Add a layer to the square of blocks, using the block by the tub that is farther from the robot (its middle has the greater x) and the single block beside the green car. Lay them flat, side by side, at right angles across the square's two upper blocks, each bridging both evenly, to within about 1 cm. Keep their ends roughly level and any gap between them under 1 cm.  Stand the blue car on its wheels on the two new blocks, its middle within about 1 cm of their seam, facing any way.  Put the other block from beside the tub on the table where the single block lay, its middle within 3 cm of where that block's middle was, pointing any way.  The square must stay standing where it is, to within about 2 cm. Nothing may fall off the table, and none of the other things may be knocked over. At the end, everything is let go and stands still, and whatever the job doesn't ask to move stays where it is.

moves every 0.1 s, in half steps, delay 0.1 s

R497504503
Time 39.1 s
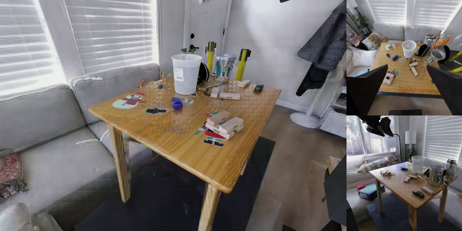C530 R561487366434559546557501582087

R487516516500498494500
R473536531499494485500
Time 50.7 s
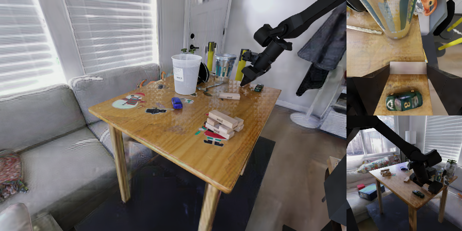C530 R581561429467589533569498573072

R487422460500472500500
R486446473500480500500
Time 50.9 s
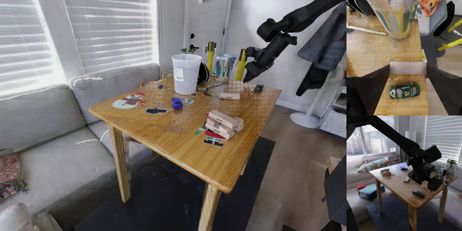C530 R581555426466589531565498576072

R495480491500494500500
hold
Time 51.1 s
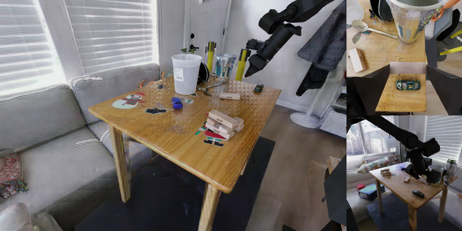C530 R580549423463588529559498581072

hold
hold
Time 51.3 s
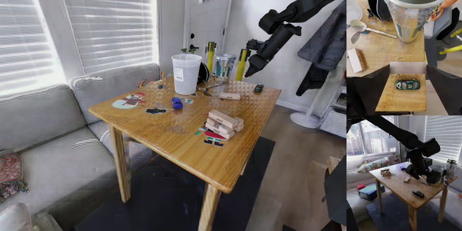C530 R580550423464589529560498580072

hold
R484500485500490500500
R442502447499468498500
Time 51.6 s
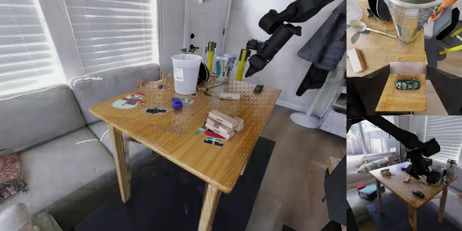C530 R580550423464589529559498581072

R391502391500438496500
R363498338500414496500
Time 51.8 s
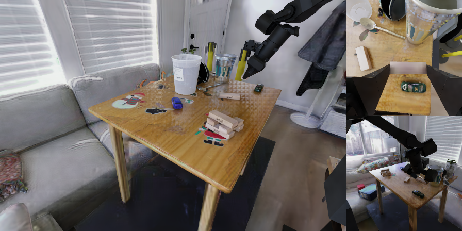C530 R573550416461589523547498588072

R361498298500398496500
R379496274499390498500
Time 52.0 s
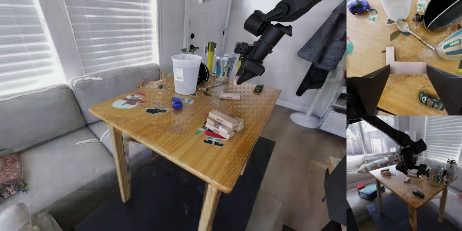C530 R558550398457590510517498598072

R408496270500392500500
R441496289499404503500
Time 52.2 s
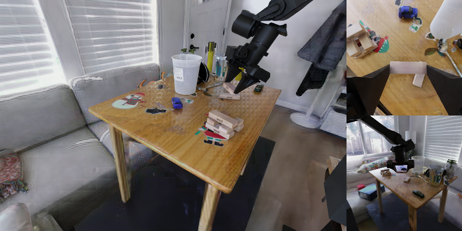C530 R545549369458590488469498595072

R470494334499426503500
R487496398499454503500
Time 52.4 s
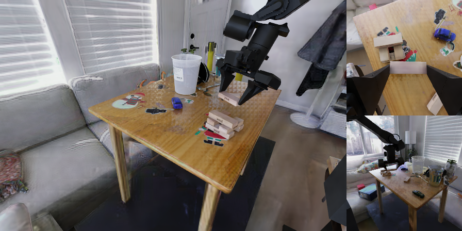C530 R541548351462589476444498583072

R497498458501482502500
R500500494
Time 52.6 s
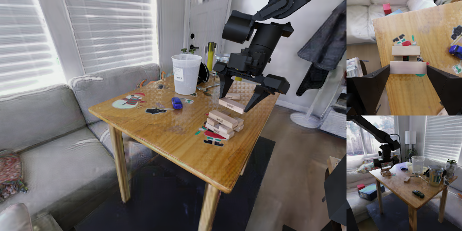C530 R541548346463589473438498578072

hold
hold
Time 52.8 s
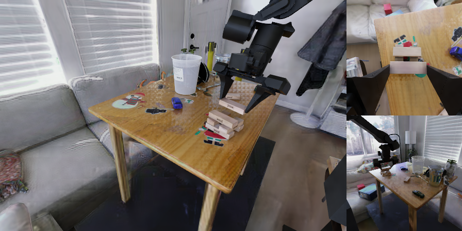C530 R541548346463589473437497578072

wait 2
R496510495
R491520493
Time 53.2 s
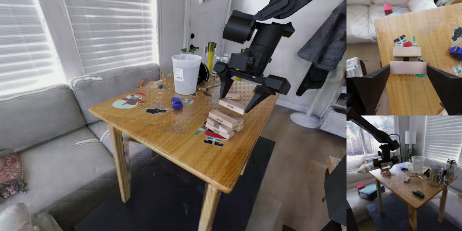C530 R541548346463589473437497578072

R488526490
R493518492
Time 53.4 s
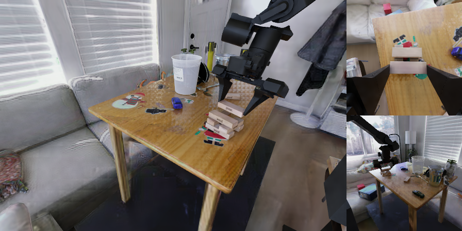C530 R540551345463589473437497578072

R497516497
R497516499
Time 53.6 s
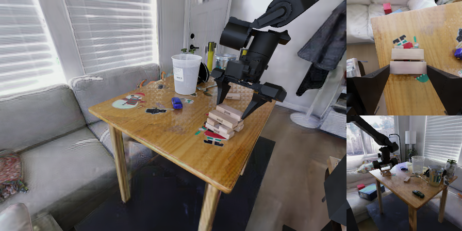C530 R539552344463589473437497578072

R498516501
R498510501
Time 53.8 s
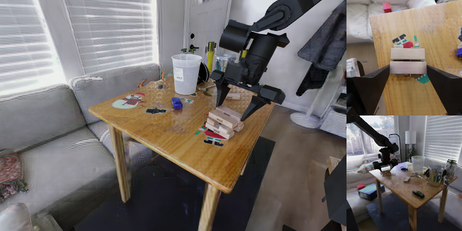C530 R539554344463589473437497578072

R500504500500500500515
R500502500499500498515
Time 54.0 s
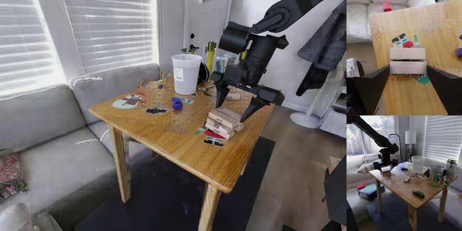C530 R539555344463589473437497578074

R501502502499502498510
hold
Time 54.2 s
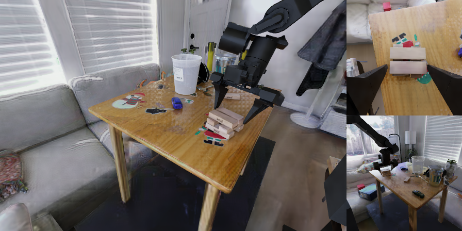C530 R539555344463589473438498578087

hold
hold
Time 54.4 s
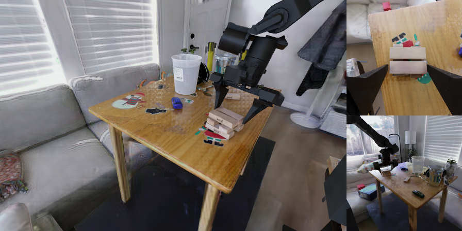C530 R539555344463589473438498578086

hold
R500478500
R501458502
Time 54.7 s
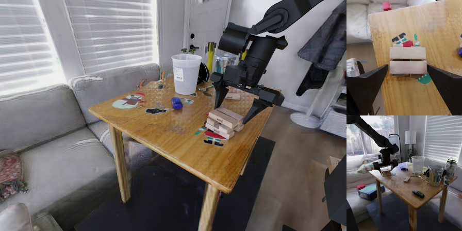C530 R539555344463589473438498578086

R484438514501514502469
R471432526501528502469
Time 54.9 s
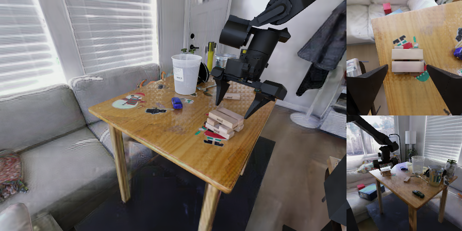C530 R538548345463589474440498580072

R477456519500520500483
R492486507500508500505
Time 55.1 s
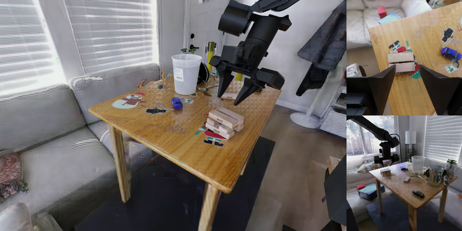C530 R536543347460589478447498585052

hold
hold
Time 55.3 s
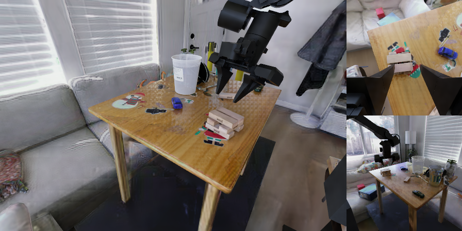C530 R535543347460589478448497585053

hold
hold
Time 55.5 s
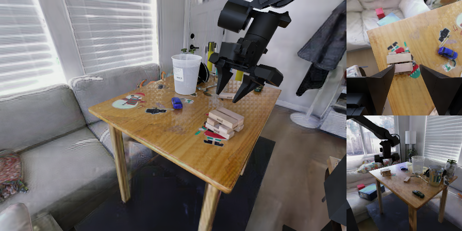C530 R535543347460589478448497585054

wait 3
R497502503499506498500
R492502512500512494500
R486506514499518492500
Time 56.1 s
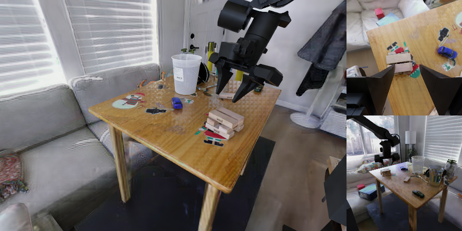C530 R535543348460589479450498587054

R483506517499524492500
R481510522500530489500
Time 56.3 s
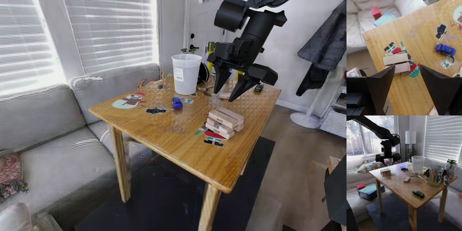C530 R533543350462591483458500591054

R474508527503536490500
R470510528503540490500
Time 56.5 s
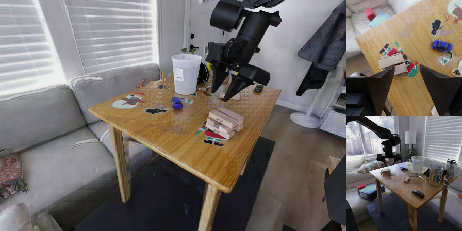C530 R531544352463592487466500594054

R469510531503544490500
R467510532503548490500
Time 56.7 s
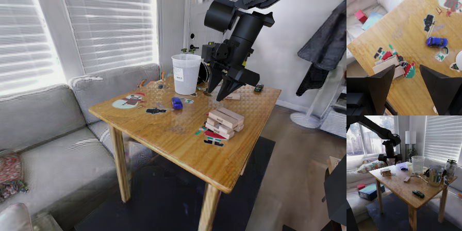C530 R528545355464593493480500598054

R467510532504550492500
R465510532504552494500
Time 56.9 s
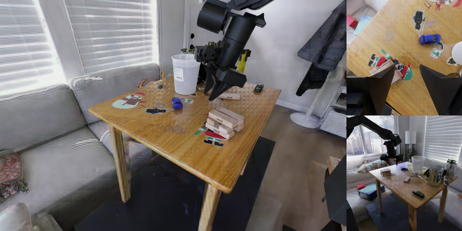C530 R523546359468595502502499600054

R466512534505554496500
R465512532506556500500
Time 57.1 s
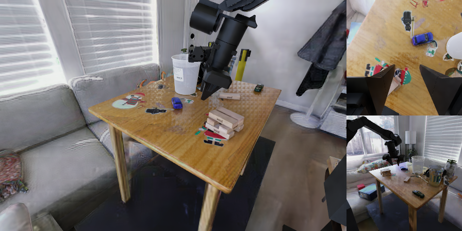C530 R521547362469595507515497599054

R465510532507556502500
R467510532508556504500
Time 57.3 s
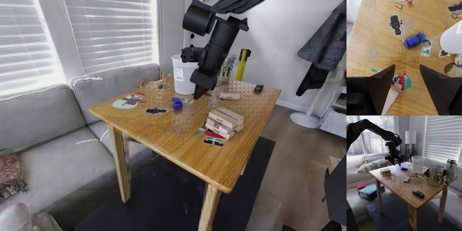C530 R516549366472594518539494592054

R468510529508556505500
R469508526508554510500
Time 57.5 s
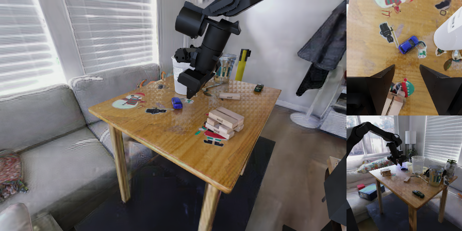C530 R514549368474594524552493585054

R470508524509552512500
R472506521509548512500
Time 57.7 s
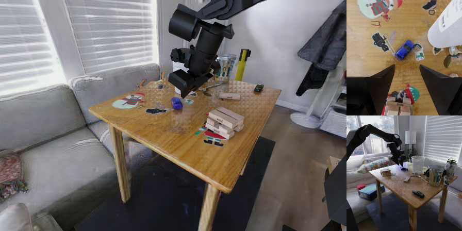C530 R511550371476592531567492574054

R474506521509546512500
R479506518509542514500
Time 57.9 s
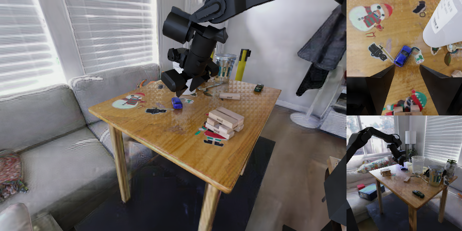C530 R507551374479589540581493558054

R482504515507538514500
R483504513507532512500
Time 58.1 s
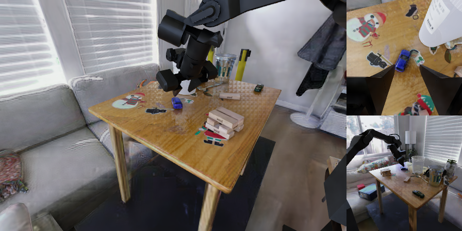C530 R506551375480588544587495549054

R487504511506526511500
R489502506505522509500
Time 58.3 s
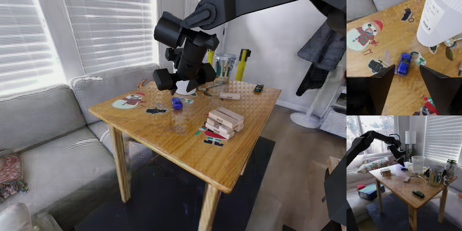C530 R504551377481586548592498539054

R491502503503516507500
R494500502502510506500
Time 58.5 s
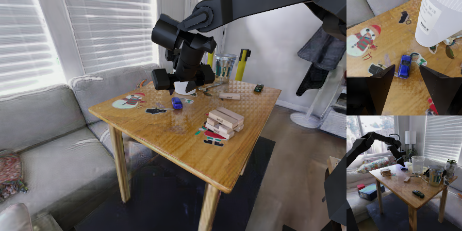C530 R503551377483584551595501531054

hold
hold
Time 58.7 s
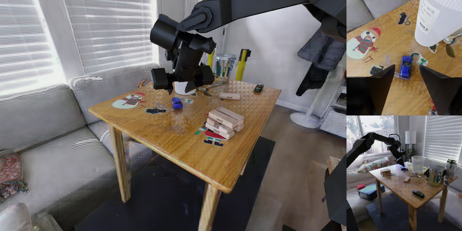C530 R503552377483584552595501530054

hold
hold
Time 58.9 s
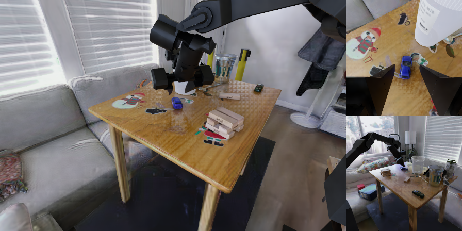C530 R503552377483584552595501530054

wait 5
R502510493497496499500
R501518487495494498500
R501518487495494498500
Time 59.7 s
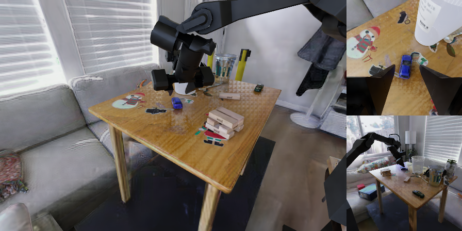C530 R503553377483584551595501531054

R499518498
R496524506
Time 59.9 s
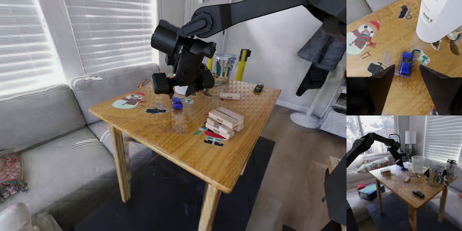C530 R503555376482585549595501532054

R496528512
R495528510
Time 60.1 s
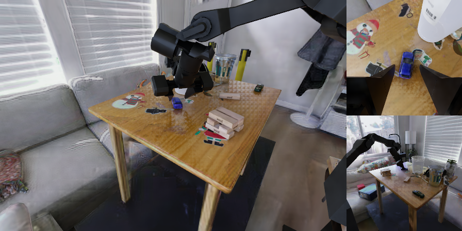C530 R503557376482585549595501533054

R496520508
R497512503
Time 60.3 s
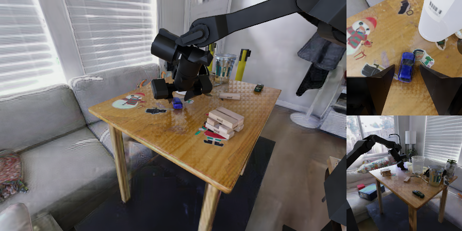C530 R503560377482585549595501533054

R497508503
R499506503500500500469
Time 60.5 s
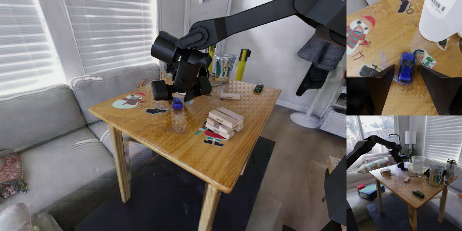C530 R503561378482585549595501532054

R499504498500500500469
R500498500501500502483
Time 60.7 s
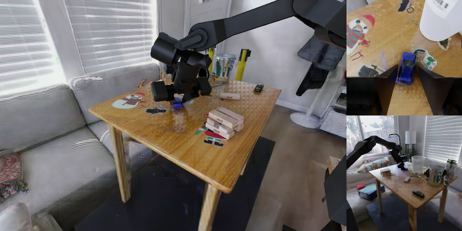C530 R502562378482585549595501533035

R500500500500500500495
R500500500500500500495
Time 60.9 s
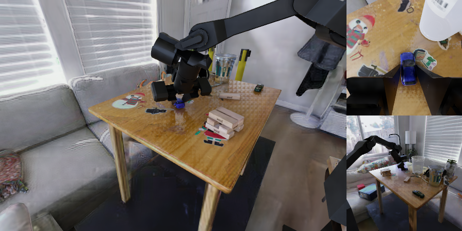C530 R502562378482585549595501533029

R500498500500500500494
R503476490500500500504
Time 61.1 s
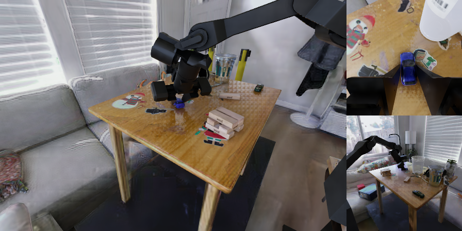C530 R502562378482585549595501533030

R506452483
R519424471500486500500
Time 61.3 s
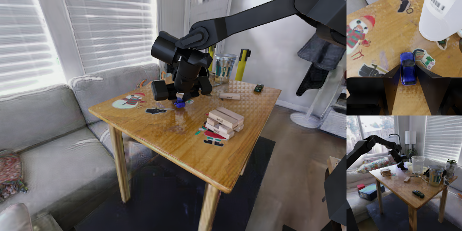C530 R503559377482585549595501533030

R530412467502472499500
R522446479502478499500
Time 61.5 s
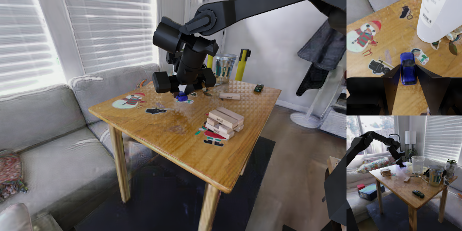C530 R506549373478585548591501541030

R508482493500494500500
R502504499
